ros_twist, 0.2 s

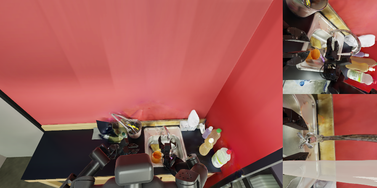R 506 -252 32, 96 -6 -28, -7 -100 -1, 64. L 353 5 172, 27 -74 -62, -94 -34 0, 26. Camera -65 -53 1286, 68 0 -73, -3 -100 -3

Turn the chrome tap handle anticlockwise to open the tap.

right_twist: {linear: {x: -0.005, y: 0.000, z: 0.001}, angular: {x: -0.02, y: 0.01, z: 0.01}}
right_gripper: {position: 0.043}
left_twist: {linear: {x: 0.000, y: 0.000, z: 0.000}, angular: {x: 0.00, y: 0.00, z: 0.00}}
left_gripper: {position: 0.026}
